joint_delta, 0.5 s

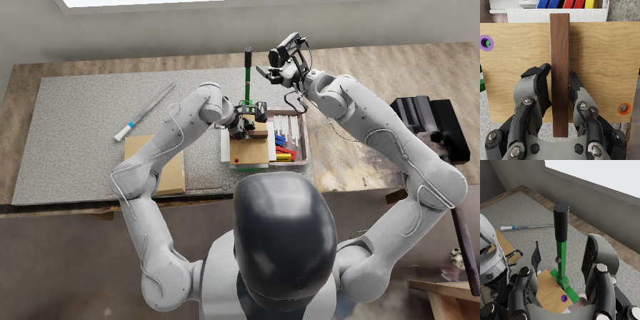R joints -132 51 154 -86 33 -7 15, 594 -43 377, 65 74 -18, 74 -67 -8, 54. L joints -11 -65 -10 -74 -9 -43 -74, 477 9 133, -3 -49 -87, -100 3 2, 22. Camera 57 57 1015, 34 -1 -94, -6 -100 -1

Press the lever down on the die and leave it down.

R459586506586507495483501 L496500521505514493531486
